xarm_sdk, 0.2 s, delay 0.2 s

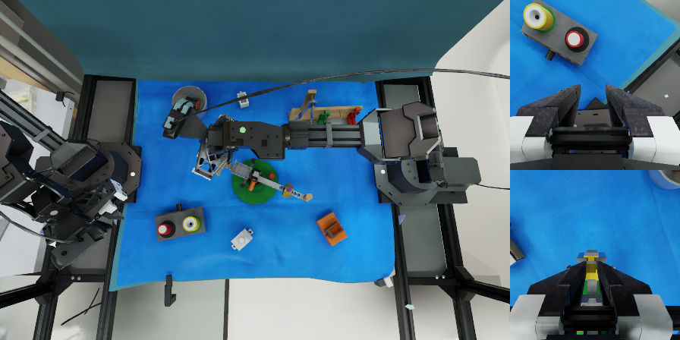R 28 130 160, 15 35 -93, 92 -39 0, 11. L -156 330 205, -25 -23 -94, -66 75 -1, 28. Camera -167 21 772, 23 -2 -97, 0 -100 2
right.set_servo_cartesian([27.8, 129.6, 159.9, 179.9, -22.1, 67.1])
right.set_gripper_position(150)
left.set_servo_cartesian([-155.7, 329.7, 205.4, -179.5, -19.7, -138.6])
left.set_gripper_position(373)

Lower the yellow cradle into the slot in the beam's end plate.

right.set_servo_cartesian([29.2, 129.2, 147.7, 179.7, -21.3, 67.3])
right.set_gripper_position(6)
left.set_servo_cartesian([-155.6, 329.8, 205.4, -179.5, -19.8, -138.7])
left.set_gripper_position(380)
